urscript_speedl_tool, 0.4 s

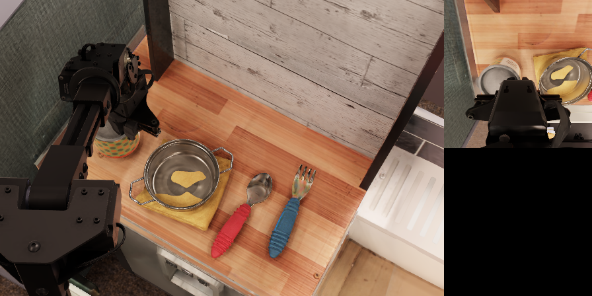R -120 764 371, -1 100 -1, 86 0 -51, 9. Camera 835, 0 91 41, 100 0 0

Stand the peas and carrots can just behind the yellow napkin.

speedl(in_tool([-0.003, -0.001, -0.009, 0.00, 0.01, 0.00]), a=5)
rq_move(255)
